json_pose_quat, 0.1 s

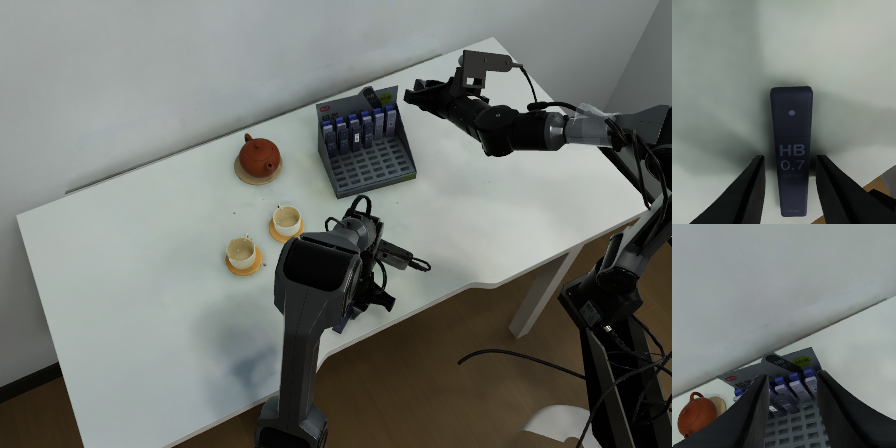R 427 -173 268, 91 -4 -41, -20 -92 -35, 31. L 205 103 14, -10 15 -98, -82 -57 -1, 31. Camera -250 365 1123, 48 -25 -84, -46 -89 0
{"right": {"position": [0.427, -0.173, 0.268], "rotation": [0.094, -0.820, 0.183, -0.534], "gripper": 0.031}, "left": {"position": [0.205, 0.103, 0.014], "rotation": [0.045, -0.882, 0.462, 0.079], "gripper": 0.031}}

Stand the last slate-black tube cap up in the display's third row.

{"right": {"position": [0.413, -0.152, 0.228], "rotation": [0.148, -0.840, 0.201, -0.482], "gripper": 0.032}, "left": {"position": [0.205, 0.102, 0.025], "rotation": [0.044, -0.883, 0.460, 0.080]}}
